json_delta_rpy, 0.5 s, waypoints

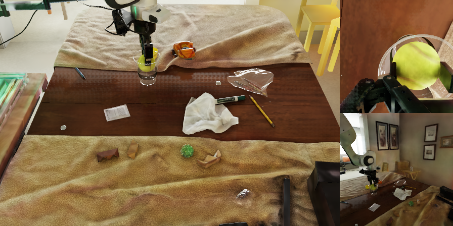R 521 287 100, 0 0 -100, -27 96 0, 58. Camera 661 -840 834, -4 75 -66, 100 5 0

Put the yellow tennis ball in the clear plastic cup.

{"arm": {"position": {"x": -0.3, "y": -0.1, "z": -0.4}, "rotation": {"roll": 0.0, "pitch": 0.0, "yaw": -0.1}, "grip": 0.81}}
